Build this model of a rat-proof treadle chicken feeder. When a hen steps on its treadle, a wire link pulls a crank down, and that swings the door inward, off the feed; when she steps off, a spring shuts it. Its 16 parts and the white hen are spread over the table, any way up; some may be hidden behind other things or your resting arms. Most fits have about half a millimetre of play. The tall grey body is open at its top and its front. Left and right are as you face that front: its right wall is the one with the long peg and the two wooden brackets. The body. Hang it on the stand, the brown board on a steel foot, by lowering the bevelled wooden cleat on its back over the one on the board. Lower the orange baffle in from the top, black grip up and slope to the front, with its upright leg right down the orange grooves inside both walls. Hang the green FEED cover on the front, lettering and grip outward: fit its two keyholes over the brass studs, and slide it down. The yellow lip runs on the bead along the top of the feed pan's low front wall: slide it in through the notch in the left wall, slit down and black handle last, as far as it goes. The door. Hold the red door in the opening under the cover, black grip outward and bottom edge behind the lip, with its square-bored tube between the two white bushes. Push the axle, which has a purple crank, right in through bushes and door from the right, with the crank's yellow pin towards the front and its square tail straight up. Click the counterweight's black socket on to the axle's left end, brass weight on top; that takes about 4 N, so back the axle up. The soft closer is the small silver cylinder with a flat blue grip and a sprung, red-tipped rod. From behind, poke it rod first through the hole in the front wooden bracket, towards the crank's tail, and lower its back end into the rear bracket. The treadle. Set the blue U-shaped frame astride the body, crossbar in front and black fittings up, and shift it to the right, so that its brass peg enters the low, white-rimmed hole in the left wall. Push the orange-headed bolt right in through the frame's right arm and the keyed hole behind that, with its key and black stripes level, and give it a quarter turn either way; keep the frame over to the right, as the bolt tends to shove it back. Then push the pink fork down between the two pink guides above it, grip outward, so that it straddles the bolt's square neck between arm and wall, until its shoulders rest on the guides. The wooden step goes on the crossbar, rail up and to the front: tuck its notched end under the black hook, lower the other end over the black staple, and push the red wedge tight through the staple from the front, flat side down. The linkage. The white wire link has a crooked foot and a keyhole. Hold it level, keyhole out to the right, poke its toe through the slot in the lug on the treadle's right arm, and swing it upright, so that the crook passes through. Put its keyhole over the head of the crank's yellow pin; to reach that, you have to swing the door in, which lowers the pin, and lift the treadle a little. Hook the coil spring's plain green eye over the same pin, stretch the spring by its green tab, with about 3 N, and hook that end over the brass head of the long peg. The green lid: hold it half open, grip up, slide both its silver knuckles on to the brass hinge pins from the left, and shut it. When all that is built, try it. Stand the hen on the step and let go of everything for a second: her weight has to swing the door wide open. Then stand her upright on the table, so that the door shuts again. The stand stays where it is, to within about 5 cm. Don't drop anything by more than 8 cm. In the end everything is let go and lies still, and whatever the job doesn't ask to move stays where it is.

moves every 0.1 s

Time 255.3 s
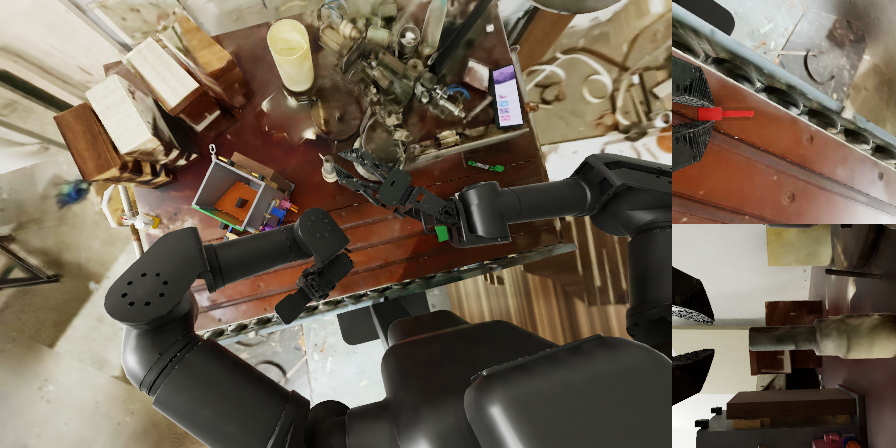C589 R498628290415512552448496415025e638607260 L473671199464583458434509575011e435580220

L512483482503480501490e483481480
L514490478503475500490e478486468
L514494481503473500490
L512497485503471500490
